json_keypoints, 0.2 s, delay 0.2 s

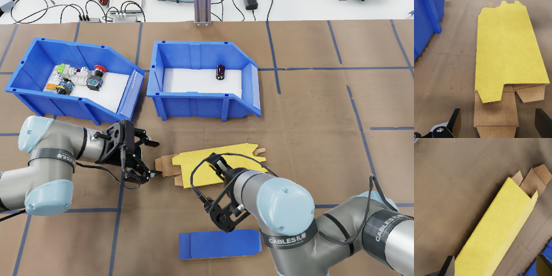R 373 -43 98, 45 24 -86, 60 64 48, 88. L 438 130 57, 10 -70 -70, -99 -14 0, 83. Camera 152 2 771, 44 -1 -90, -2 -100 0
{"right": {"points": [319.1, -71.8, 201.2, 340.7, -77.9, 71.6, 404.8, -8.9, 123.7]}, "left": {"points": [426.5, 214.1, 141.6, 387.3, 122.7, 56.9, 489.6, 136.9, 57.2]}}

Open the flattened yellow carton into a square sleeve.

{"right": {"points": [342.1, -44.6, 193.9, 358.7, -45.6, 63.5, 446.5, -17.1, 118.7]}, "left": {"points": [426.6, 214.1, 141.7, 387.2, 122.7, 56.9, 489.8, 136.9, 57.3]}}
